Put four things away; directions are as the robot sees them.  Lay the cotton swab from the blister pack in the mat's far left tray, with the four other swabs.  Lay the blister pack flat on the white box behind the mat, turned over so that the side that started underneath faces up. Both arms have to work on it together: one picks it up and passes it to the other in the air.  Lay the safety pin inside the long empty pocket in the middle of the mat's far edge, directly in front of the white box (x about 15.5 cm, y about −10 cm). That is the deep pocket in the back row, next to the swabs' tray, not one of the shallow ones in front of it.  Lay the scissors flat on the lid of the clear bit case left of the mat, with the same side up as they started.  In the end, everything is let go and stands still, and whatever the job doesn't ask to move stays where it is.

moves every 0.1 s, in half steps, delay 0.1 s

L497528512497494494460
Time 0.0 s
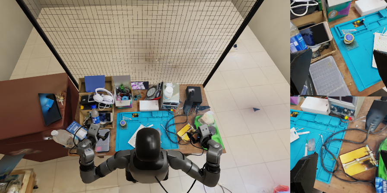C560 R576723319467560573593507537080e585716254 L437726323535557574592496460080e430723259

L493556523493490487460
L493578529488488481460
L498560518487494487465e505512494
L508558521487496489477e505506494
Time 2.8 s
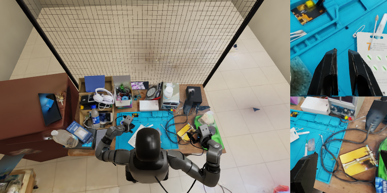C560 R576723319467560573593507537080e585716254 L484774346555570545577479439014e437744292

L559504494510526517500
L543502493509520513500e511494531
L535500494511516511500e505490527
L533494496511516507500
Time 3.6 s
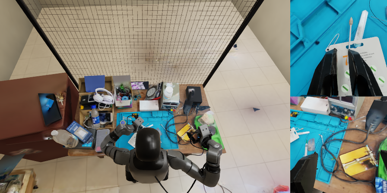C560 R576723319467560573593507537080e585716254 L498776345554574540565493425014e443745302

L520490498508510503500e500486518
L518492498508510503500e498484516
L520490498508508501500
L518488498504506498500
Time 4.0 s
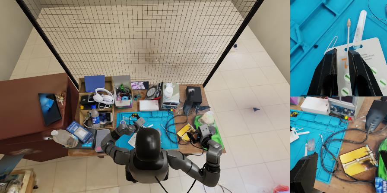C560 R576723319467560573593507537080e585716254 L499776346552575540563498422014e444744304

L514488502504504498500
L512486501504504498500
L510488501
L508488501
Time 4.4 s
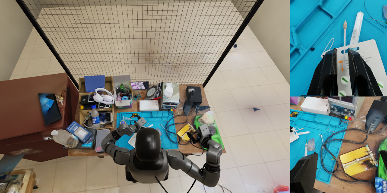C560 R576723319467560573593507537080e585716254 L500776345552575540562499422014e444744305

L508488501504504496500
L506490501
L504492502
L500496504
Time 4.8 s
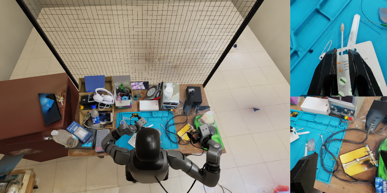C560 R576723319467560573593507537080e585716254 L501775345554575539561498420014e444744305

L500498504
hold
hold
hold
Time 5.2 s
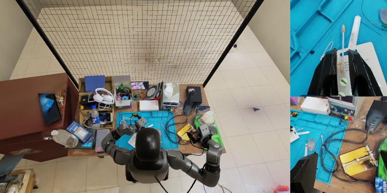C560 R576723319467560573593507537080e585716254 L501774346554574540561499421014e444744305

hold
L513508509
L528514519
L528524521
L518532516498496502500
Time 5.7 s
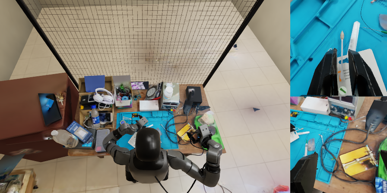C560 R576723319467560573593507537080e585716254 L505775347555573540560499420014e446744306

L507530511
L507522507
L502514502
L502508498
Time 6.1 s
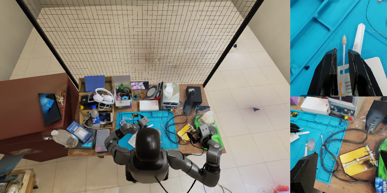C560 R576723319467560573593507537080e585716254 L506779349553574541561500421014e449746307

L500506498498500500487
L500504498498500500487
L502504498
hold
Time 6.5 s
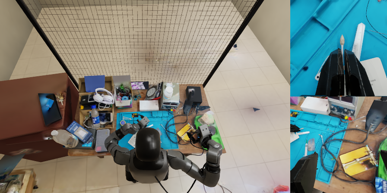C560 R576723319467560573593507537080e585716254 L506780349553574541561500421003e449746307

hold
hold
L500490500
L500480502
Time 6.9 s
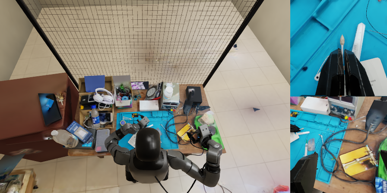C560 R576723319467560573593507537080e585716254 L507780349553574541561499421003e449746308

L499458506
L501442508
L502454504
L500478500e497486512
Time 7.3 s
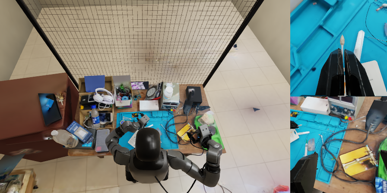C560 R576723319467560573593507537080e585716254 L506774351553574541562500421003e450744310

L500494498
L502496500
L504496498
L502496500
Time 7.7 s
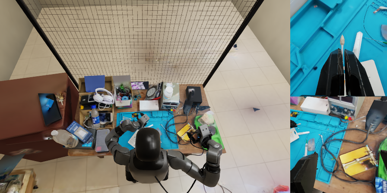C560 R576723319467560573593507537080e585716254 L506772351553575540561499421003e450743311

L502496500
L502496502
hold
hold
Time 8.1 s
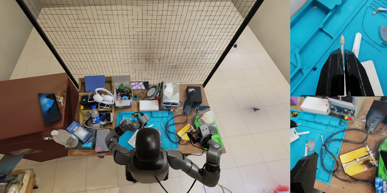C560 R576723319467560573593507537080e585716254 L506772351553574540561499421003e449742311

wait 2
L474496515506510505498
L448492531511518507498
L433490543519520510498
L441494540519526506498
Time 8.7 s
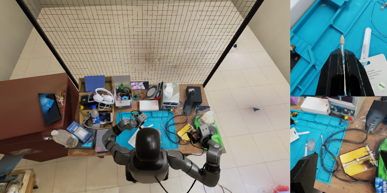C560 R576723319467560573593507537080e585716254 L500771354553575540557503418003e445738310

L441498542519528506498
L439502544519526508498
L437508543521524510498
L437512543519524510498
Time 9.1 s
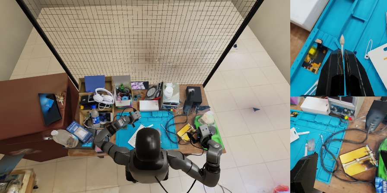C560 R576723319467560573593507537080e585716254 L490771360557573538544512411003e437731307

L439516542519522510498
L455514529513516507498
L464518520511512507498
L468522517509510507498
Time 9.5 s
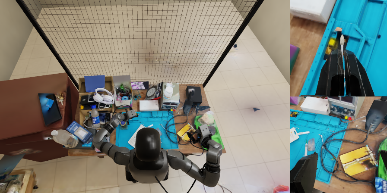C560 R576723319467560573593507537080e585716254 L483773366559571537533521408003e436729305

L470524517509510507498
L476522514508508505498
L479518512506506505498
L481516508504506504498
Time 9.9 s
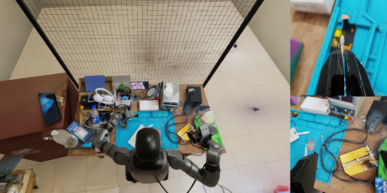C560 R576723319467560573593507537080e585716254 L479776369560571537527525407003e436731305

L483512508504506504498
L485510506504504504498
L485510506504504504498
L487510507504504502498
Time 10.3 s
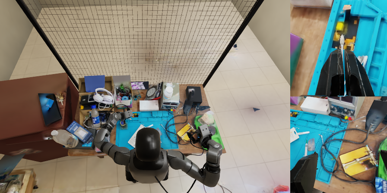C560 R576723319467560573593507537080e585716254 L478778370561571536524527407003e437732306

L485510508
L483510506504498504498
L481512504501496506498
L484512502499494506498
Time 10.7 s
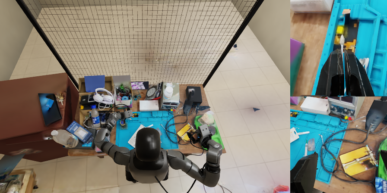C560 R576723319467560573593507537080e585716254 L479778370563569535521529406003e437732306

L482514502499494506498
L482514502499494506498
L482514502499494506498
L482514502499494506498
L482514502499494508498
L484512502499494506514
L482514502497494506508
L482514502497494508505
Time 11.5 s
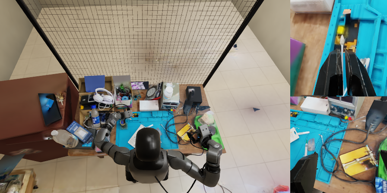C560 R576723319467560573593507537080e585716254 L478778370563569536521529407009e437732306

L484512500497496506500
L486512498497496506500
L486510498497496506500
L486488496497496506500
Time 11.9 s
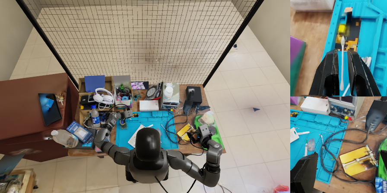C560 R576723319467560573593507537080e585716254 L478778371563569536521529407011e437732306

L485464494497496506500
L481444486
L494428481
L499448488
